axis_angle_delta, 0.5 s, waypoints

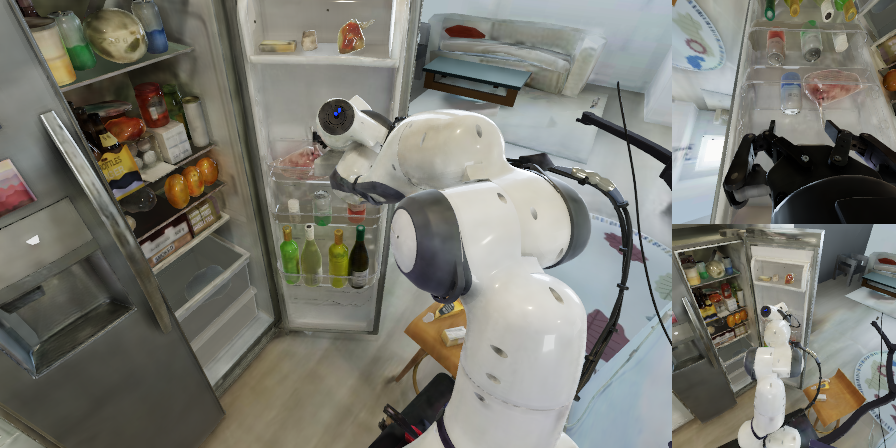R 697 -397 1258, 56 -58 -60, 71 70 -1, 87. Camera 33 238 1756, 55 -51 -66, -68 -74 0

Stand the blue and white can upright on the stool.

position: 5.3 -6.6 -8.0; rotation: 0.01 -0.14 0.99 5.7; gripper: 8.8
